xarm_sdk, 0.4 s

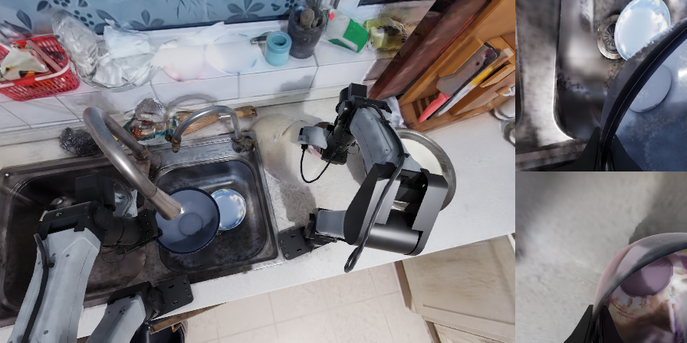R 195 -349 254, 5 -3 -100, 81 -58 6, 6. L 152 161 253, -4 -33 -94, 6 -94 33, 5. Camera -1 -2 907, 31 -20 -93, -37 -93 7
right.set_servo_cartesian([195.4, -349.5, 254.2, 176.5, -0.3, 54.6])
right.set_gripper_position(52)
left.set_servo_cartesian([151.6, 160.9, 252.7, 160.9, 3.2, 2.3])
left.set_gripper_position(43)

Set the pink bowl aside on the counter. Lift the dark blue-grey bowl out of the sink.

right.set_servo_cartesian([197.7, -350.3, 255.1, 175.4, 0.3, 55.0])
right.set_gripper_position(0)
left.set_servo_cartesian([157.0, 154.5, 260.5, 158.7, 1.1, 1.7])
left.set_gripper_position(0)
